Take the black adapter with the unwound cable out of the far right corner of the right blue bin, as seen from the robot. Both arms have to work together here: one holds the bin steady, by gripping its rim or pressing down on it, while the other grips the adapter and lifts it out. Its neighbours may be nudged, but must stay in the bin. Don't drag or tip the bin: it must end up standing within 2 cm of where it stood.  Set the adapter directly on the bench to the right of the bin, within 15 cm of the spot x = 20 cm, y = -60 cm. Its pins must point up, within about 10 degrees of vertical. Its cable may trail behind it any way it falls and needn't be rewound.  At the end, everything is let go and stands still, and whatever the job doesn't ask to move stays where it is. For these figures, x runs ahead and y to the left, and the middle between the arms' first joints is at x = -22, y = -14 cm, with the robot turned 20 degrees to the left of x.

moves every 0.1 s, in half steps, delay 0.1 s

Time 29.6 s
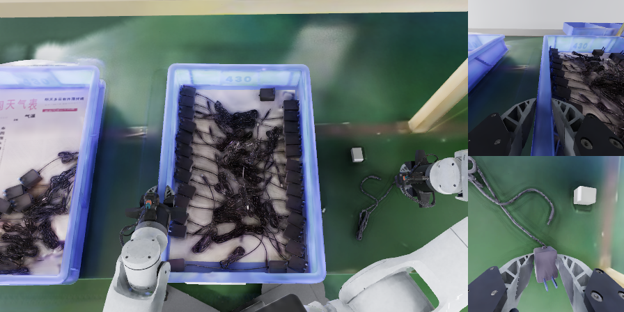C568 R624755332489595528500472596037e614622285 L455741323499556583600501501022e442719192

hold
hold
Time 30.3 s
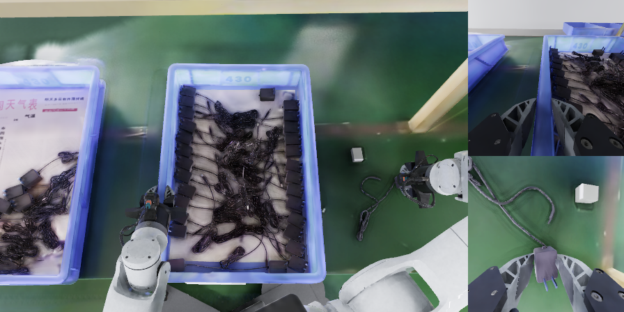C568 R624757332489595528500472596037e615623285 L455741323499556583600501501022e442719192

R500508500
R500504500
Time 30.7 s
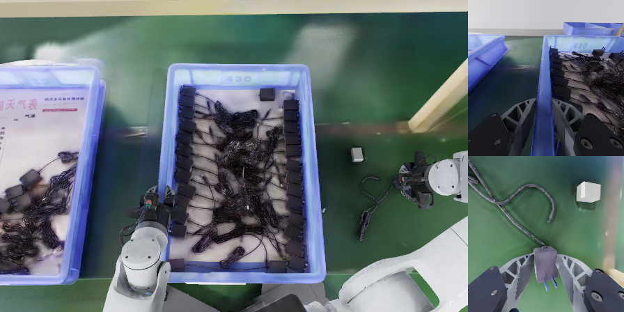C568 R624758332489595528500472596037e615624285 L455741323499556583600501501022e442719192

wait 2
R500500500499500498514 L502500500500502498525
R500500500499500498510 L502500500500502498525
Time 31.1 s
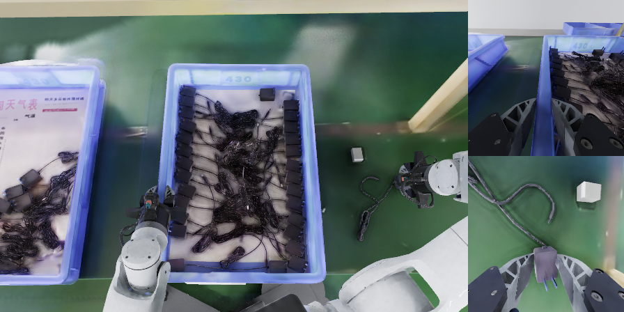C568 R624758332489595528500472596038e615624285 L455741323499555583600501501026e441719192

R500500500500500500507 L498502500500500500516
hold
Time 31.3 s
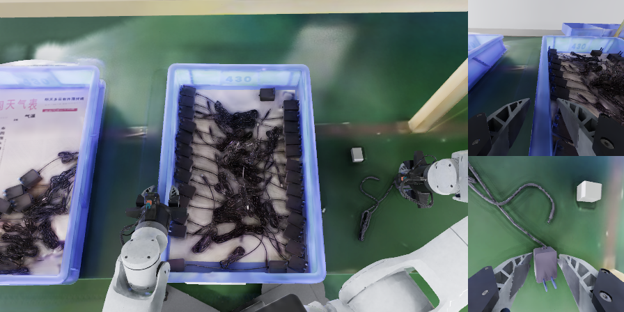C568 R624758333490595528500472596046e615624285 L456741323500555583600500500044e441719192

hold
hold
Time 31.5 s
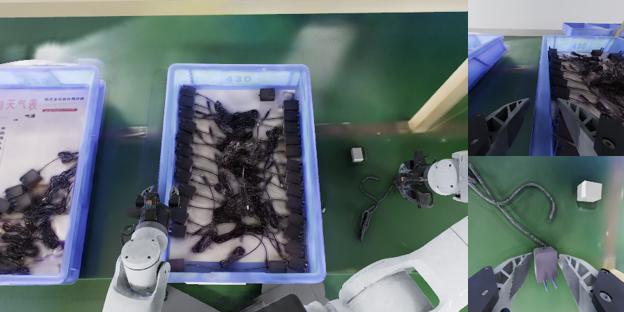C568 R624758332490595528500472596046e615624285 L455741323500555583600500500045e441718192

hold
R501488496500500500532 L499488496500500500533
R502478492500500500532 L499478489500500500533
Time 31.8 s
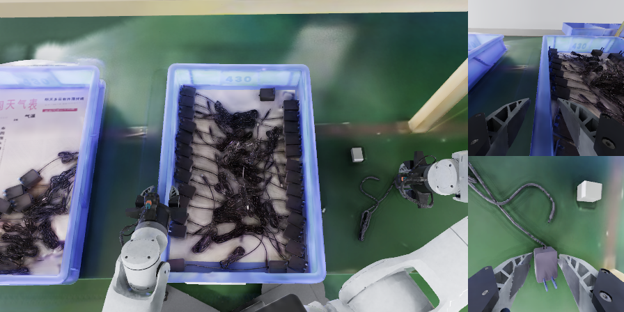C568 R624758332490596528500472596053e615623285 L455741323500556583600500500052e441718192

R506446485500500500519 L500446477502500500520
R509420480 L500426467
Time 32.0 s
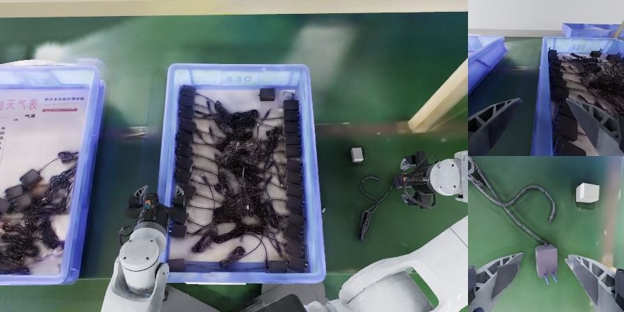C568 R624754331489596527500473596076e613620285 L455738322500556583600500500076e441718192

R514402477 L499406463e484490490
R513396472 L498400458e472484495
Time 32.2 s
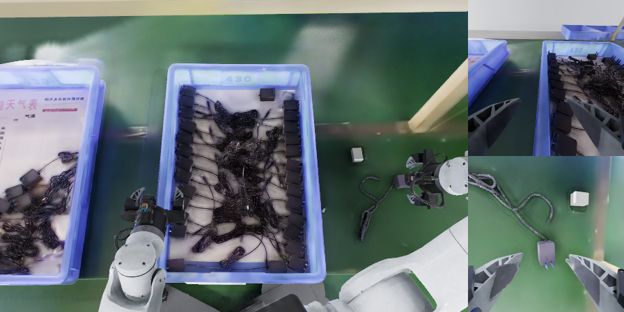C568 R625746329489596527500473596078e610613282 L456730318500556583600500500078e440718190

R510436484 L498434475
R507478498 L497472495
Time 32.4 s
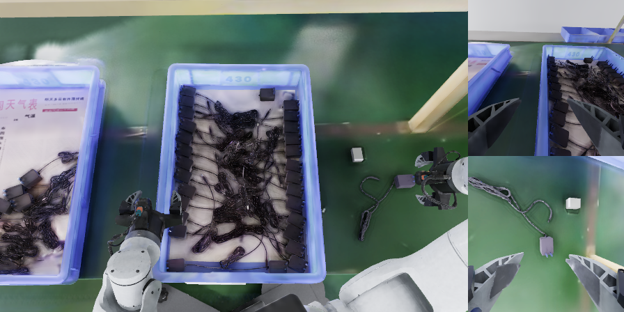C568 R626737326490596527500472596078e605606280 L456722314500556583600500500078e438716190

R499500498
hold
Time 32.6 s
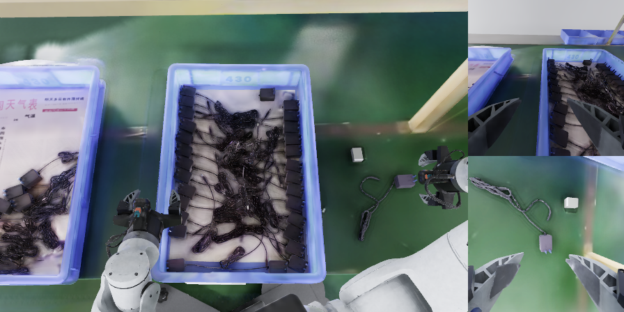C568 R627735326490596528500472596078e604605279 L455720314500555583600500500078e437716190

hold
hold
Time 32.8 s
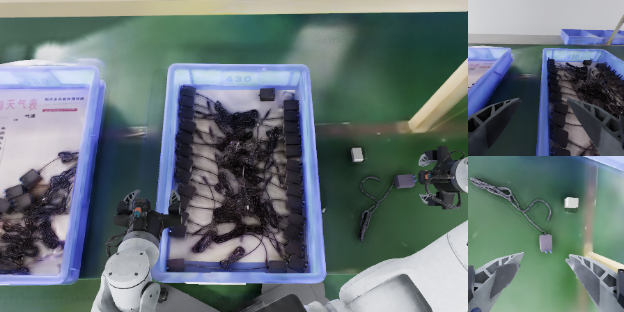C568 R627735326490596528500472596078e604605279 L455720314500555583600500500078e437716190

hold
hold
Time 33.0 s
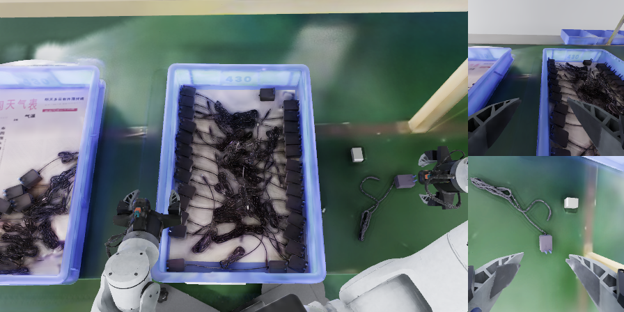C568 R627735326490596528500472596078e604605279 L455720314500555584600500500078e437716190

hold
hold
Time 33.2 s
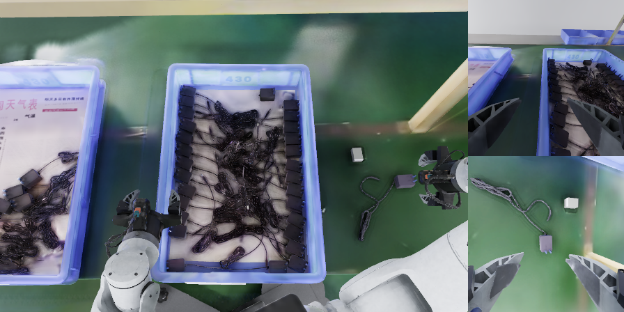C568 R627735326490596528500472596078e605605279 L455720314500555583600500500078e437716190

hold
hold
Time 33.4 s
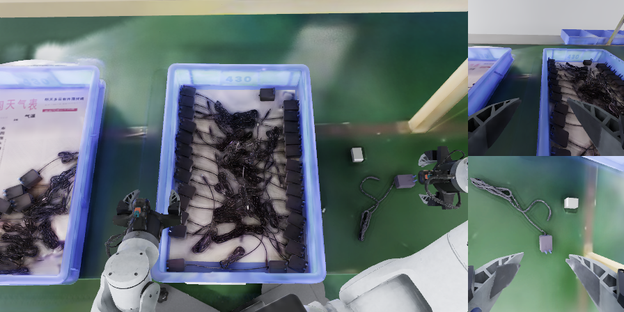C568 R627735326490596528500472596078e605605279 L455720314500555583600500500078e437716190

hold
hold
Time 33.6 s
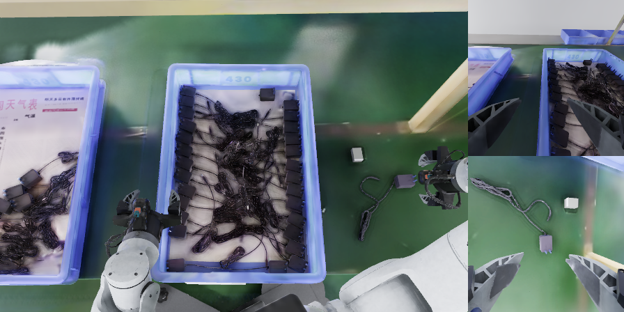C568 R627735326490596528500472596078e605605279 L455720314500555583600500500078e437716190

done
